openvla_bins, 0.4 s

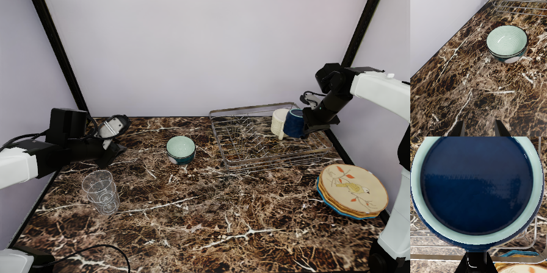R 353 -22 786, -11 51 85, 98 -6 17, 13. L -259 30 696, 36 -3 93, 69 68 -25, 32. Camera 667, 0 -76 -65

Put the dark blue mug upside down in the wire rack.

136 133 133 128 131 124 0 128 128 128 128 128 128 88
